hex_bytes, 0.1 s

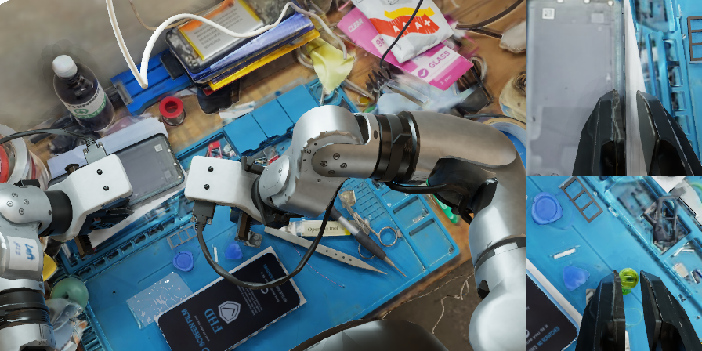R -32 661 174, -40 91 8, 17 -1 99, 14. L -176 672 180, 49 82 28, 43 5 -90, 12. Camera 697, 0 95 31, 100 0 0

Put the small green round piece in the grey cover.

86A85F80D8118447EFE2F8218037D2800800800D99
